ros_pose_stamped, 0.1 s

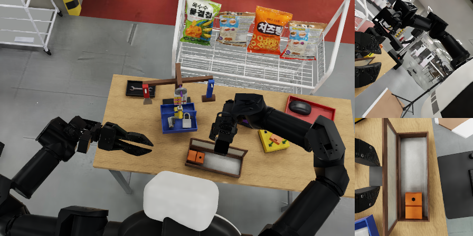R 430 -138 110, -2 0 -100, 16 99 0, 36. L 310 124 312, -14 -98 -13, -73 19 -66, 21. Camera -8 16 1328, 39 2 -92, 9 -100 2
right_pose: {position: {x: 0.4298, y: -0.1377, z: 0.1097}, orientation: {x: -0.079, y: -0.997, z: 0.000, w: 0.012}}
right_gripper: {position: 0.0360}
left_pose: {position: {x: 0.3099, y: 0.1242, z: 0.3122}, orientation: {x: 0.257, y: -0.707, z: 0.581, w: 0.313}}
left_gripper: {position: 0.0207}

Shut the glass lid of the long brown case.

right_pose: {position: {x: 0.4138, y: -0.1345, z: 0.1129}, orientation: {x: -0.075, y: -0.997, z: -0.002, w: -0.014}}
right_gripper: {position: 0.0320}
left_pose: {position: {x: 0.3101, y: 0.1241, z: 0.3123}, orientation: {x: 0.258, y: -0.707, z: 0.580, w: 0.313}}
left_gripper: {position: 0.0221}
